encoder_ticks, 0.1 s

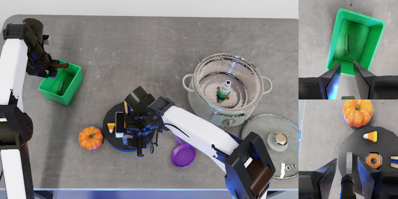R joints 45 108 84 -46 -18 -45, 271 35 86, -2 43 -90, 100 4 0, 38. L joints 2 136 139 -84 3 7, 486 314 117, 11 -3 -99, -9 -100 2, 23. Camera -39 -15 904, 48 -2 -88, -1 -100 1
2560,3276,3002,1530,1844,1536,38,2066,3596,3631,1088,2076,2129,23

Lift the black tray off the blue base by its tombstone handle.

2564,3284,2997,1542,1844,1539,38,2066,3596,3631,1088,2076,2129,23
